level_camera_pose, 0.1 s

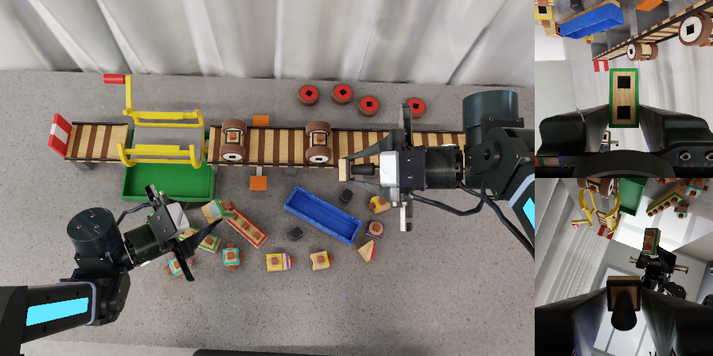R 116 534 199, -90 42 13, 2 35 -94, 31. L -100 649 163, 84 25 48, -47 -11 88, 31. Camera 845, -1 94 33, 100 1 0
R529634300410542513502535406031 L475662291584525548453489588031

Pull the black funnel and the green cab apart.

R529634300410542513502535406000 L471663289583526550451489586000
